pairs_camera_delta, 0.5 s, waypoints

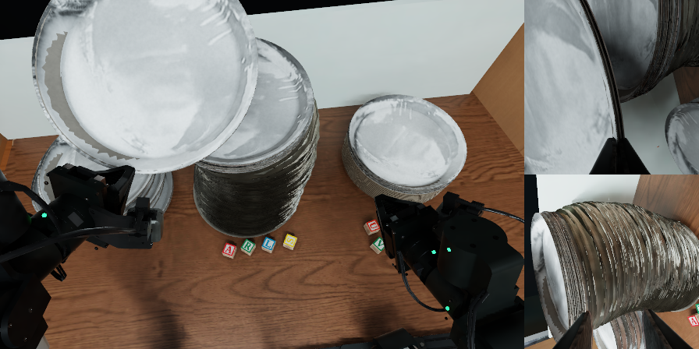R 198 54 533, -25 -52 82, 31 76 57, 31. L -192 -2 459, 31 -54 78, -18 77 61, 4. Camera 912, -2 -46 -89

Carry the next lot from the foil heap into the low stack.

R: position x=-79 y=-45 z=-106 rotation rx=+6.5 ry=-3.1 rz=-17.9 grip=+7 | L: position x=+94 y=+6 z=+17 rotation rx=+2.2 ry=-0.9 rz=+12.4 grip=-4
